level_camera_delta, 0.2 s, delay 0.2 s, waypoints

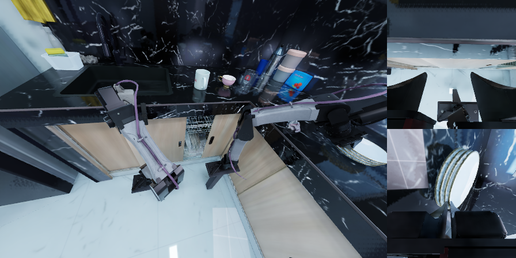R 647 285 246, 83 54 9, 54 -84 5, 5. L -253 404 407, -20 56 80, 97 -1 24, 87. Camera 335, 8 72 69, 99 -11 0

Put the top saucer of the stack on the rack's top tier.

R495490500499499500495 L500500500
